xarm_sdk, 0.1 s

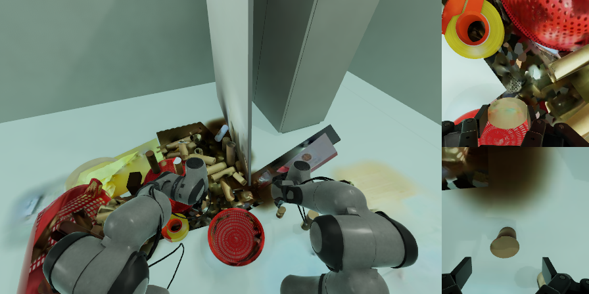R 468 -339 136, 1 -2 -100, 40 -91 2, 88. L 426 116 215, 2 0 -100, 94 -33 2, 53. Camera -78 8 1180, 69 1 -73, 0 -100 -1
right.set_servo_cartesian([467.9, -339.4, 135.8, 179.0, -0.1, 23.9])
right.set_gripper_position(850)
left.set_servo_cartesian([426.2, 115.6, 214.7, 178.7, -0.5, 70.7])
left.set_gripper_position(514)

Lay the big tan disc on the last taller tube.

right.set_servo_cartesian([451.6, -338.9, 147.3, 180.1, 0.2, 24.6])
left.set_servo_cartesian([444.6, 143.6, 234.7, 180.1, 0.1, 69.2])
left.set_gripper_position(132)
